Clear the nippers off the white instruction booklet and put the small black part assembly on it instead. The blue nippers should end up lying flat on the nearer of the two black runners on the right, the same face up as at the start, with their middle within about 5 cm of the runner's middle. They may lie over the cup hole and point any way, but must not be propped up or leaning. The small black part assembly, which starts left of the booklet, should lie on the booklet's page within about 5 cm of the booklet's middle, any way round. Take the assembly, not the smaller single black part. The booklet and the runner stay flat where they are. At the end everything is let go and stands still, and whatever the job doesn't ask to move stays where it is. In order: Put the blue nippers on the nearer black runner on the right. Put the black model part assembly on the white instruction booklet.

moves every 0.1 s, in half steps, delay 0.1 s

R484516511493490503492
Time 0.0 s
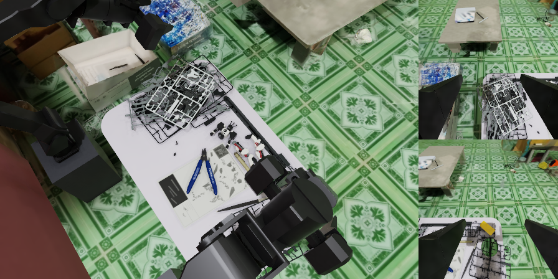C568 R542634278563561547560500420086 L468637379562563546559500419087

R468530522483480505492
R448548536475470509489
R437560545471464510492
R423574553466460513483
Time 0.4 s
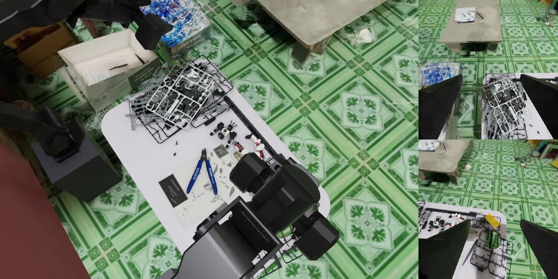C568 R533642284550572548574493433064 L469637379562563546559500419087

R414582559462456513491
R408588564460452514479
R408588562458450514492
R410586562458448514478
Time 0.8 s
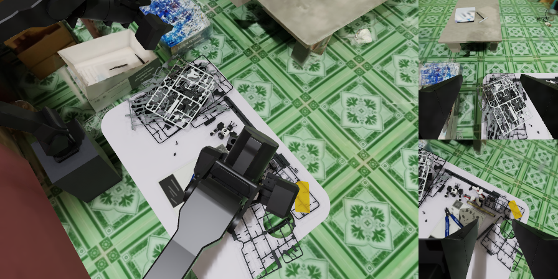C568 R515659296528588539592487464033 L468637379562564545559500419087

R410588562458448514493
R424596551460450514492
R437604543460452514506
R460596526464458513500
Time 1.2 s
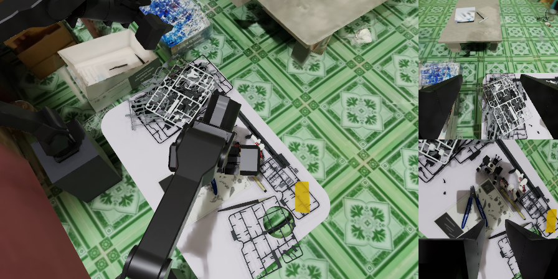C568 R499679306508598518600491501026 L468637379562564545559500419087

R478586514467460510500
R493566503473468509500
R496550501479472508500
R498524500489486504500
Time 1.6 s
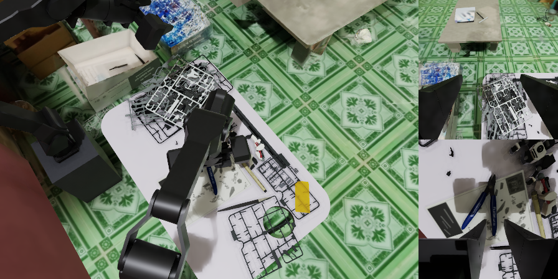C568 R496693308499600499597501525025 L469637379562564545559500419087

R500508500
hold
hold
hold
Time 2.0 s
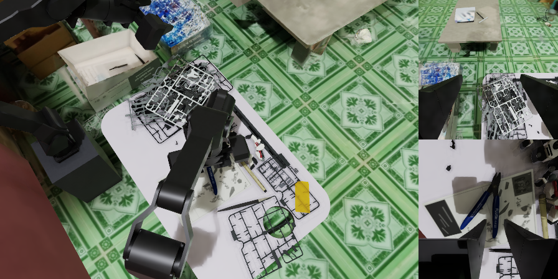C568 R496694308498600497596502527025 L469637379562564545559500419087

R502512502
R505526503502500500500
R505534503
R503538504504500497500
R502532502
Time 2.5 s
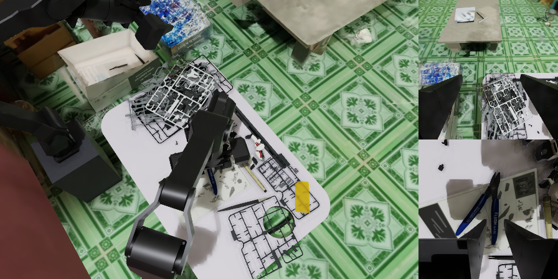C568 R497700308499600498596501527025 L469637379562564545559500419087

R502526500
R502516502
R502510500
R500504500500500500494
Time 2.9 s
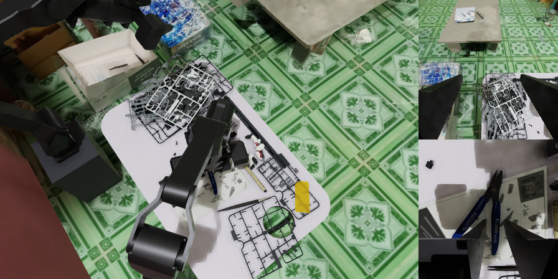C568 R497704308500600499596501527025 L469637379562564545559500419087

R500502500500500500494
R500500500500500500488
R500500500500500500490
R500500500500500500491
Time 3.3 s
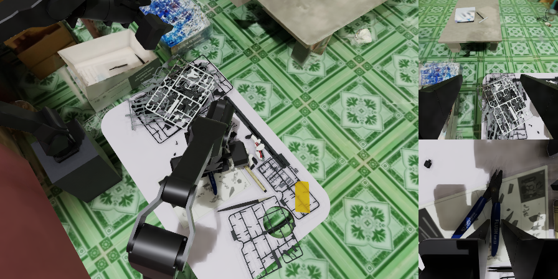C568 R497704308500600499596501527011 L469637379562564545559500419087

R500500500500500500493
R500500500500500500494
R500500500500500500495
R500484500500500500495
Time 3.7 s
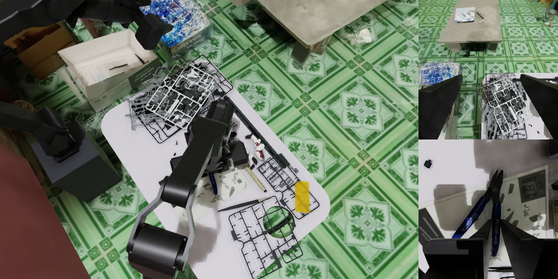C568 R497704308500600499596501527010 L469637379562564545559500419087

R502468500500502500504
R510450490502516498500
R519440480502528498500
R538454454500542500500
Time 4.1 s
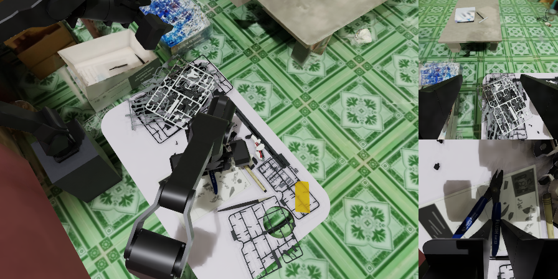C568 R499696306501600499598500518010 L469637379562564545559500419087

R556472432500550500500
R573490411500558500500
R577496404500560500500
R581500401500562500500
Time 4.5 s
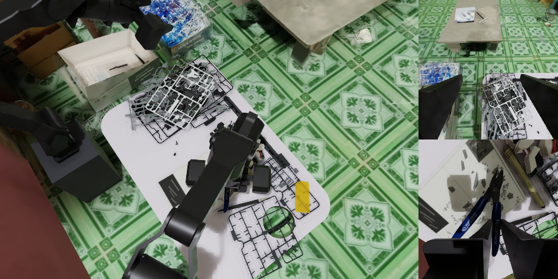C568 R512692290500600499598500480010 L469637379562564545559500419087

R581500403500562500500
R576502408500560500500
R569502414500556500500
R553520435500548500500
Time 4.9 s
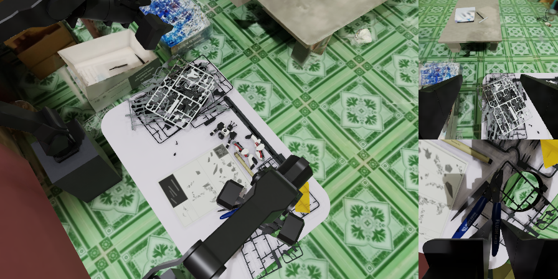C568 R527692272500600499582499442010 L469637379562564545559500419087

R541536449500540500500
R521544474500522500500
R508542488500510500500
R500528500
